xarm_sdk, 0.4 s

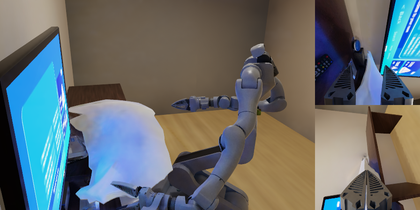R 224 -153 152, 98 14 -15, -15 0 -99, 0. L 212 690 33, 99 1 -11, 11 0 99, 119. Base. Camera -284 1529 792, 33 -88 -34, -94 -35 0
right.set_servo_cartesian([223.9, -152.5, 151.9, -98.4, 1.1, -82.3])
right.set_gripper_position(0)
left.set_servo_cartesian([212.1, 690.2, 33.5, 96.1, 0.0, 90.5])
left.set_gripper_position(840)
base.move(0.0, 0.0, 0.0)

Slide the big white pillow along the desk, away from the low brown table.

right.set_servo_cartesian([223.9, -152.4, 151.9, -98.5, 1.1, -82.2])
left.set_servo_cartesian([221.0, 691.0, 34.5, 95.9, 0.0, 90.7])
base.move(0.0, -0.2, 0.0)
